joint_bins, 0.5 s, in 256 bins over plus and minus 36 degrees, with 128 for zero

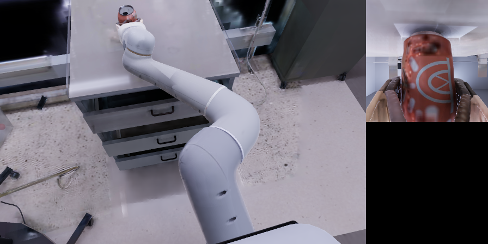R joints 16 41 23 54 -74 36 -114, 940 -12 68, 93 3 -35, -3 100 1, 64. Camera 157 -10 672, 47 -13 -87, -26 -97 0

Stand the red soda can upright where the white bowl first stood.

128 128 128 129 126 128 130 49
